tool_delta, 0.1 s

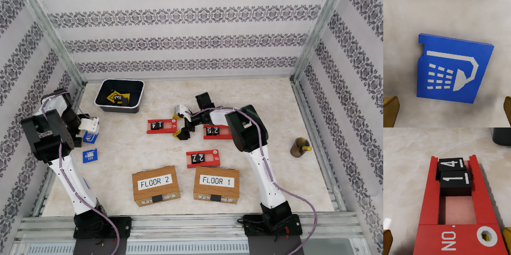R -101 875 598, -91 40 -5, -5 3 100, 92. L -515 867 553, -1 100 1, -2 1 -100, 89. Camera 893, -2 83 56, 100 3 0

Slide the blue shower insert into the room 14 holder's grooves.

R502509509496498498501 L503496512500500500501
